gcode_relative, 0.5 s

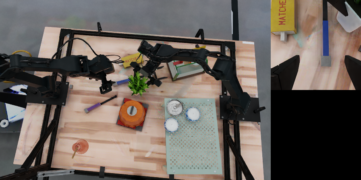R 65 32 70, -72 50 -48, -57 -82 0, 50. L 89 163 104, 18 -50 -85, -94 -35 1, 60. Camera -200 25 1005, 25 2 -97, 9 -100 1

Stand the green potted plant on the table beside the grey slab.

T1 G91 G1 X-3.0 Y0.4 Z-4.3 A0.0 B-0.1 C0.0 S38.1
T2 G91 G1 X0.0 Y0.0 Z0.0 A0.0 B0.0 C0.0 S60.3
